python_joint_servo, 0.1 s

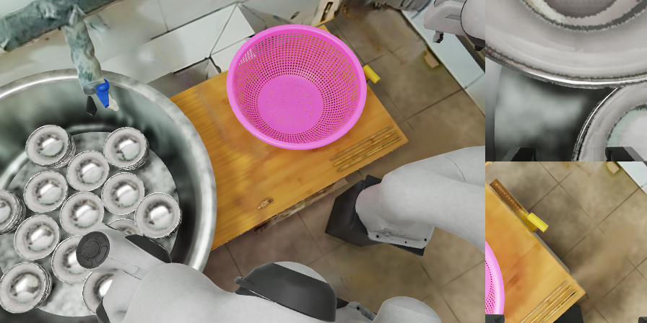R joints -53 -45 -27 -154 -21 111 63, 39 -511 343, -1 -1 -100, -99 -13 1, 78. L joints 4 33 -3 -118 4 151 -37, 581 188 50, -1 0 -100, 98 -17 -1, 41. Camera 313 110 995, 11 -27 -96, -93 -37 0
right.servo_j([-0.922, -0.789, -0.469, -2.690, -0.370, 1.945, 1.101])
right.gripper.move(0.078)
left.servo_j([0.073, 0.581, -0.059, -2.068, 0.065, 2.638, -0.642])
left.gripper.move(0.041)

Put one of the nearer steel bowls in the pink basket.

left.servo_j([0.068, 0.606, -0.055, -2.044, 0.068, 2.640, -0.645])
left.gripper.move(0.036)
